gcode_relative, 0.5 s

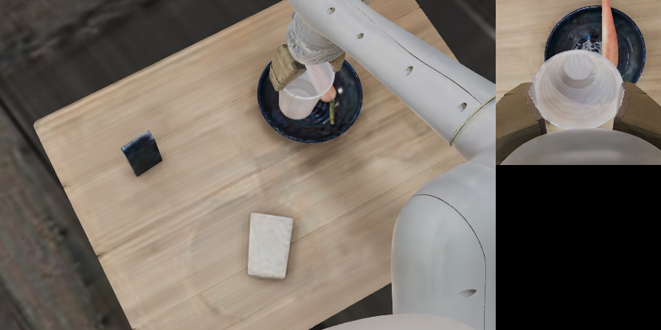R 601 -308 161, 0 6 -100, -7 -100 -6, 85. Camera 178 14 1238, 28 -14 -95, -45 -89 0

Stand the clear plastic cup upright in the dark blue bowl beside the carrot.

G91 G1 X1.7 Y-13.6 Z-29.0 A0.0 B0.0 C0.0 S81.9
